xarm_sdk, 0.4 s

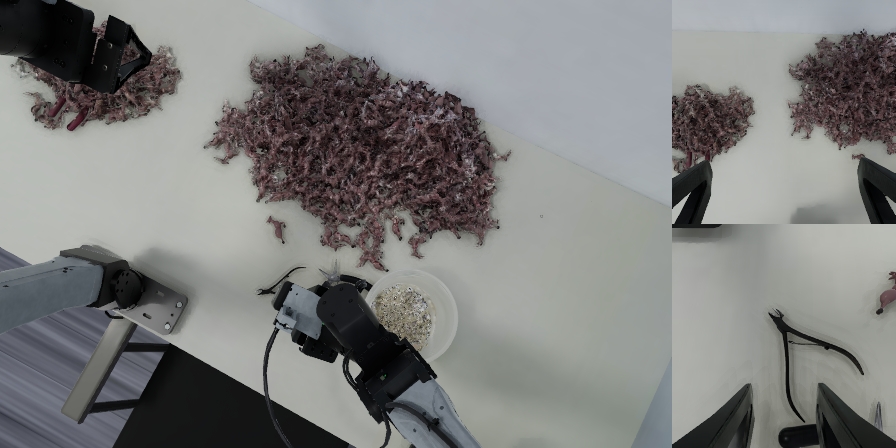R 105 43 32, -4 68 -73, 100 4 -1, 42. L 278 348 314, 47 -2 -88, 0 -100 2, 98. Camera 152 6 753, 13 6 -99, 45 -89 0
right.set_servo_cartesian([104.5, 42.9, 32.4, -179.0, -43.1, 91.6])
right.set_gripper_position(367)
left.set_servo_cartesian([277.5, 348.2, 313.8, 178.6, -27.7, 0.4])
left.set_gripper_position(850)

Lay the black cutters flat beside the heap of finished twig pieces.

right.set_servo_cartesian([106.9, 51.7, 28.6, -179.5, -43.7, 90.9])
right.set_gripper_position(361)
